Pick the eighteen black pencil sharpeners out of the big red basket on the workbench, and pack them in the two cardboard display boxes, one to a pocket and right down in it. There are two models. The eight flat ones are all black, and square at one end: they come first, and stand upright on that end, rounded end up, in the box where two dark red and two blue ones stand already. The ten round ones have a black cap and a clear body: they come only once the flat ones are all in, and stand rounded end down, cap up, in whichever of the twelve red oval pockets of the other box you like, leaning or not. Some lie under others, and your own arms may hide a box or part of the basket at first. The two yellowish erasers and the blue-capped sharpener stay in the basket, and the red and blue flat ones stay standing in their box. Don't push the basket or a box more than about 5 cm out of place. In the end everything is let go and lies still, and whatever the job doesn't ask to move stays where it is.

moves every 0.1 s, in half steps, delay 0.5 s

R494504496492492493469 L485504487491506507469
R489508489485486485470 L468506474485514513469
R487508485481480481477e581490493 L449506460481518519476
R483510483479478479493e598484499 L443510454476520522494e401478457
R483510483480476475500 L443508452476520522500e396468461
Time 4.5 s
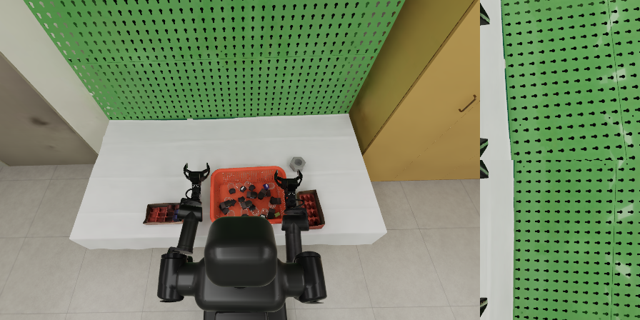C558 R565798421503502600600498497105e562799278 L438803438496495600599510505105e432796296

R479508485480476477500 L445508454476522524500
R483506485477476478500 L447510454476522524500
R483504485478476476500e564472526 L443506454476520524500
R483504487480476477500e562470530 L443508454474520522500
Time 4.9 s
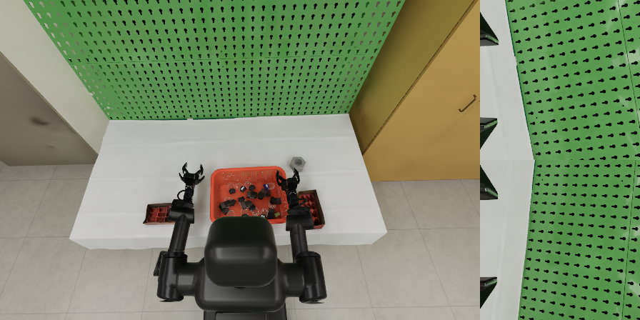C558 R563800419493514599599489508076e570798277 L432805433506507600598519493075e422795291

R481506487480476477500 L443508454474520522500
R483506485479476479500 L441508456476520522500
R483504487479476479500 L443508456476522522500
R485504487480478477500 L443508456476522524500
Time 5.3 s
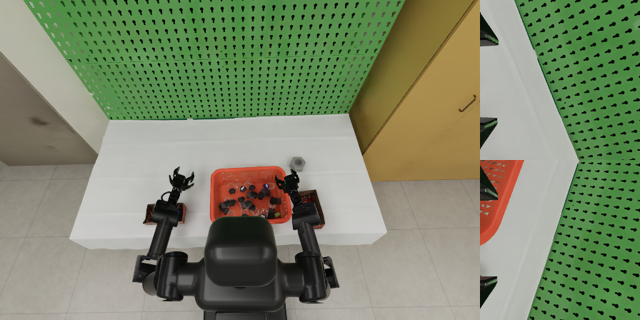C558 R559803415480532593593476528075e584794280 L422807424519527595591531473075e403787285

R483504487480476477500 L441508456476520524500
R483504487480476477500 L439512454474520522500
R487504487480478477500 L439512454474520522500
R487506487480476477500 L439510456474520524500
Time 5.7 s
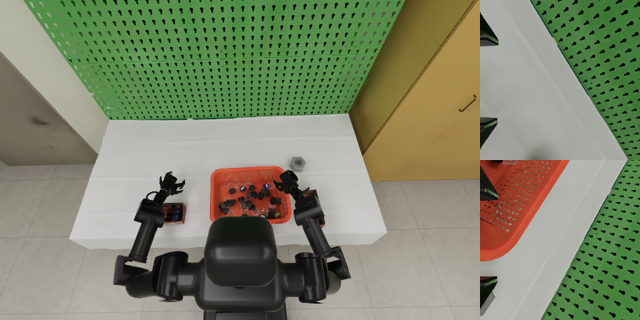C558 R556806411471550582582469548075e595787287 L412809415527546585580538454075e390776282

R487506489480476477500 L439510456474520524500
R489508489480478477500 L441512456474520522500
R489506489480478477500 L441512454476520522500
R489506489480478477500 L441510456476520522500
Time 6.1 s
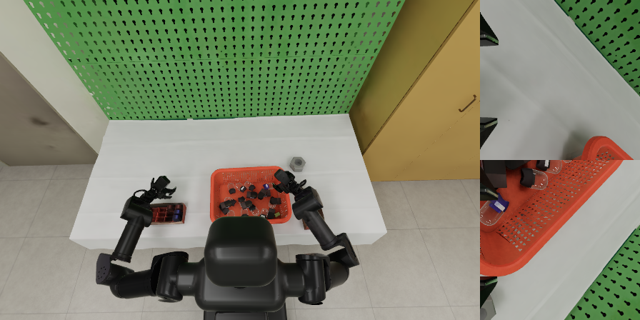C558 R552808407468567567567466566075e603779296 L401811406531564570566539435075e380763281

R489506489480476477500 L441510454474520524500
R489508489480476477500 L441508456474520522500
R491506491482478477500 L443506458476520522500
R489506491480478477500 L441506460476520522500
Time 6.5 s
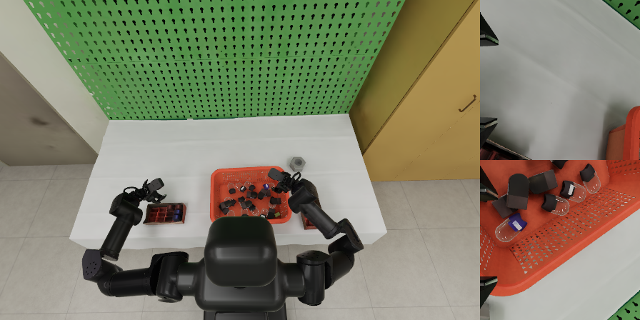C558 R549811404470582549550469581075e606769308 L390813396529580553549535420075e374751282

R487506489480476477500 L445506458477520520500
R489504491481478479500 L448502464479518519500
R490504493485482481500 L456502471483516517500
R492504495489486485500 L467502480487512513500
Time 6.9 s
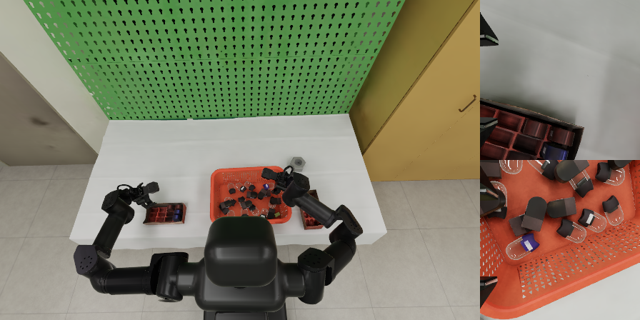C558 R546813400477592530531477592075e605760318 L379815387522592533530526408075e372743284

R494502498495492492500 L483502487492506505500
R498502500494494494500 L485500491494504504500
R496504496493492491500 L483502487494506506500
R496502498495492492500 L483502487493506508500
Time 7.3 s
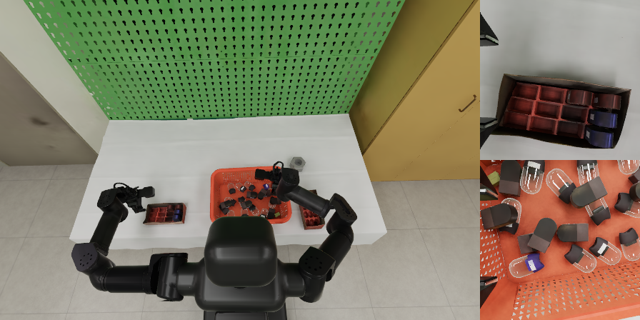C558 R544815397488598513513488598075e601752327 L368817378511598514513513402075e372742286

R496502498494494494500 L485502489494506506500
R498502498494496496500 L487500491494504504500
R498502498496494496500 L489502491494504504500
R498502498496494496500 L489502491494504506500
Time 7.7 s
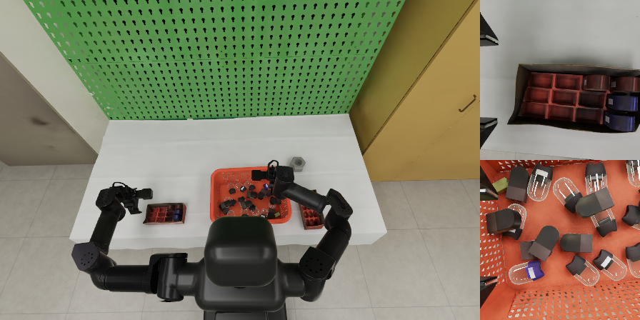C558 R543816396494600507506494600075e598749331 L364817375506600508507507401075e372742288

R498502498496496496500 L490502493496504504500
L494500496
hold
hold
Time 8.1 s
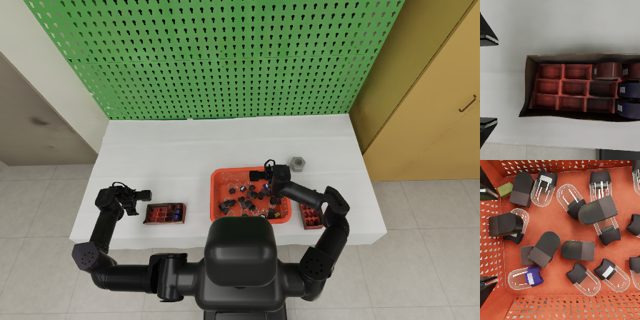C558 R542816395497600503501497600075e596748333 L361818372502600503503503400075e373743288

hold
hold
R496504502500488498479
R492506505500476498479
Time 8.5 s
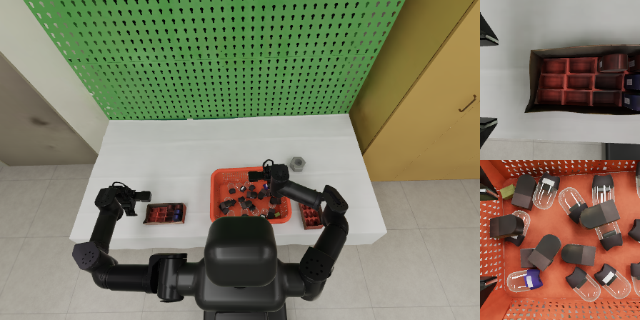C558 R542816395499600501499499600075e595747334 L359818371500600500500500400075e373743289

R489510507500470498485
R489510509500466498500
R489512507500464498500
R489510509502464498500
R489510509502466498500
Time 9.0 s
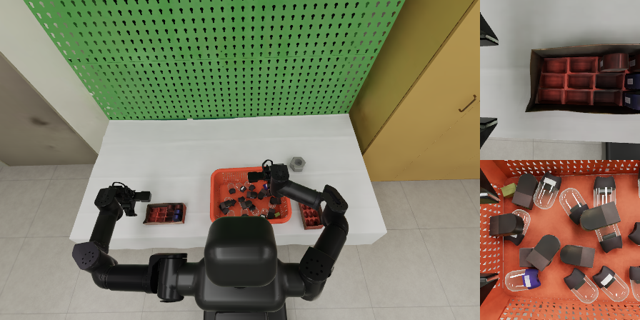C558 R541817395500600501493499600064e595747334 L359818371500600500501500400075e373743289

R489512509500466498500
R489512509500464498500
R489510509502464498500
R489510511502466498500
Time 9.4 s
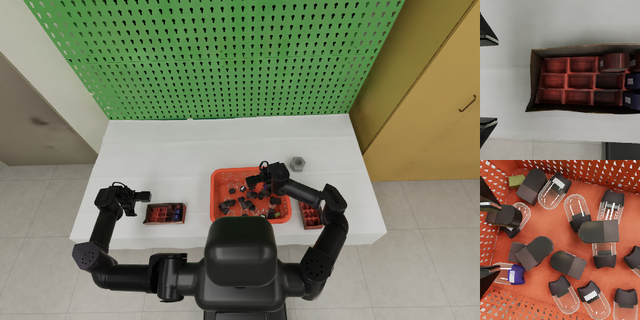C558 R538819396501600501468499595054e594746335 L359818371500600500501500400075e373743289

R489512511502466498500
R489514511502464498500
R487516509500464498500
R491524507500478498500
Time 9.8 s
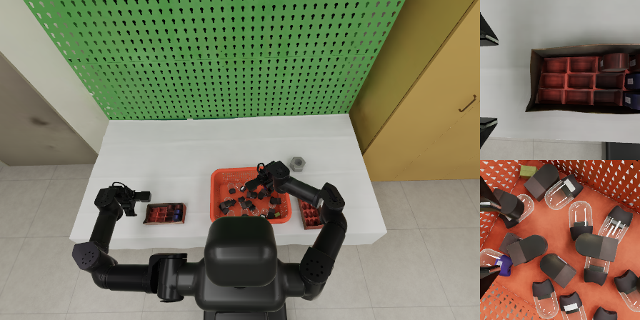C558 R536821398502600502444499583054e592745336 L359818371500600500501500400075e373743289

R498528506502490498500
R500528500500494498500
R498524498
R498520500500496500500
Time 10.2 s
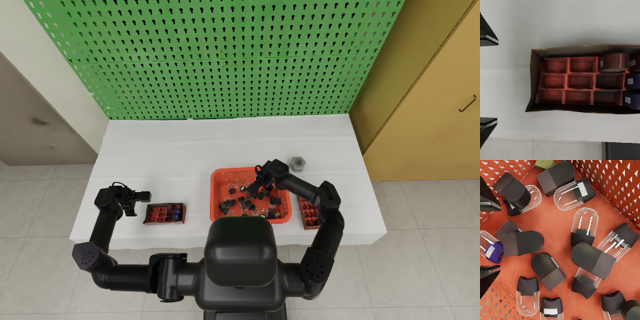C558 R533824400502600504425499566054e589744338 L359818371500600500501500400075e373743289

R498518500
R500518498500496500500
R498518498
R500516500
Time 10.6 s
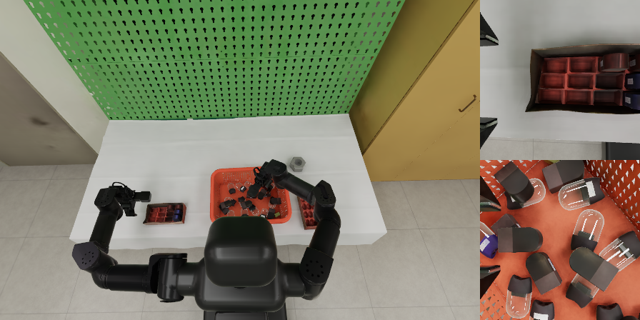C558 R532829401503600504419500559054e586745339 L359818371500600500501500400075e373743289

R498510500
R500504498
hold
hold
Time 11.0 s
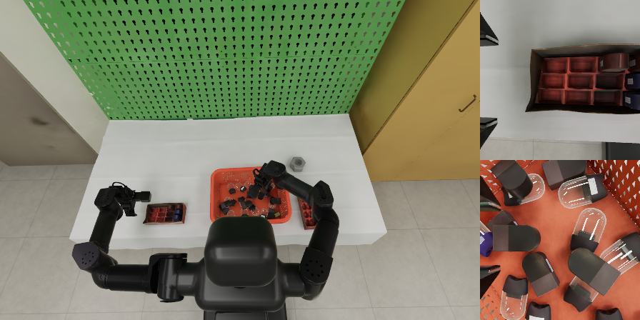C558 R532832401503600505418499557054e584747339 L359818371500600500501500400075e373743289

hold
hold
hold
hold
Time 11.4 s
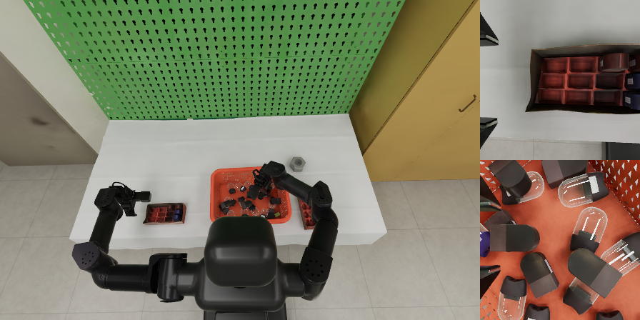C558 R532833401503600505417500556054e583747339 L359818371500600500501500400075e373743289

hold
R500506500498498502495
R500512500496500502495
R500516500
R498516500496500502500
R500514500
R502514500
R500514498
R500516498
R500514500
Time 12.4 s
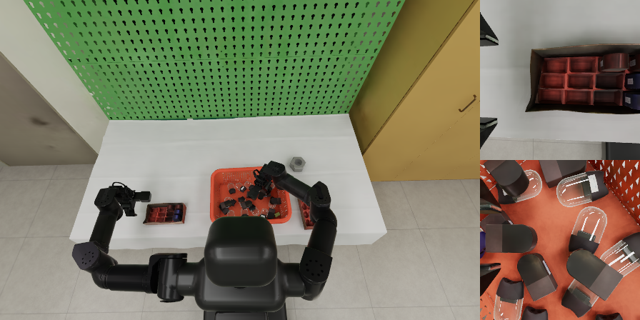C558 R532835401502600503417500556050e582748339 L359818371500600500501500400075e373743289

R500514500
R500514500
R500516500
R500516500
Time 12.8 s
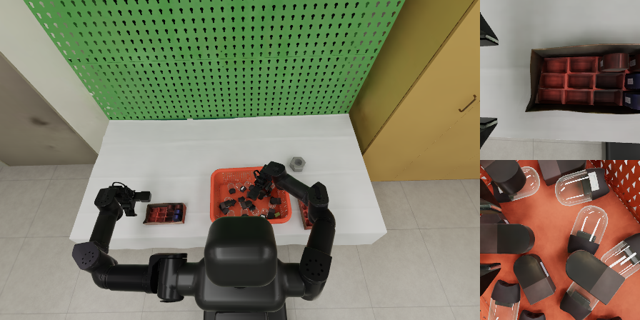C558 R532838401501600502417500556050e581749339 L359818371500600500501500400075e373743289

R500516498
R500514498
R500514500
R500514500
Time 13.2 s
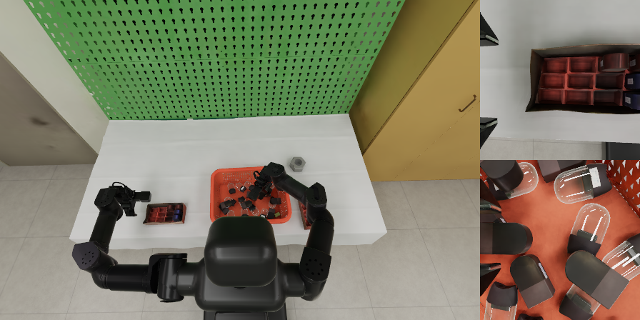C558 R532841401501600502417500556050e579751339 L359818371500600500501500400075e373743289

R500516500
R500516498
R500514498
R500508500
